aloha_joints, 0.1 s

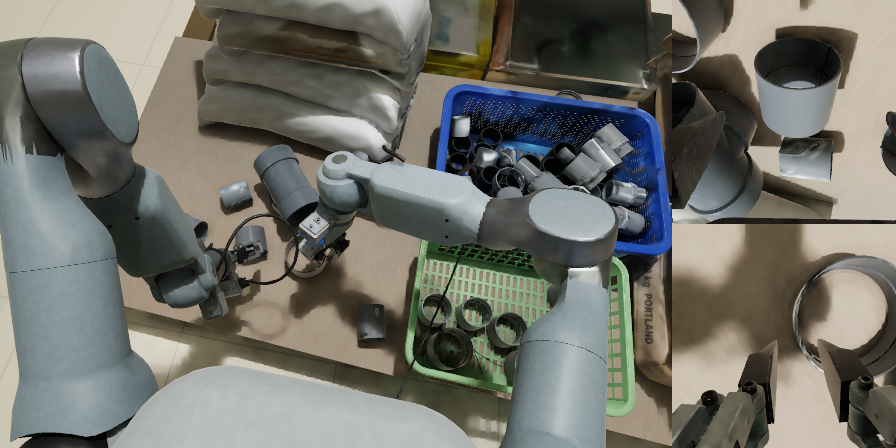R joints 17 79 -78 80 8 -7 -67, 381 75 92, -18 11 -98, 51 86 0, 28. L joints 128 72 -25 -128 -12 39 -13, 358 265 103, 46 -1 -89, -38 90 -21, 98. Camera 107 -6 1026, 36 7 -93, 18 -98 0
[2.230, 1.263, -0.435, -2.227, -0.204, 0.688, -0.224, 0.97, 0.298, 1.385, -1.356, 1.402, 0.138, -0.128, -1.169, 0.28]

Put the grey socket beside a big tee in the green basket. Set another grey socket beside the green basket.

[2.230, 1.263, -0.435, -2.227, -0.204, 0.688, -0.225, 0.98, 0.292, 1.388, -1.358, 1.400, 0.134, -0.128, -1.163, 0.28]
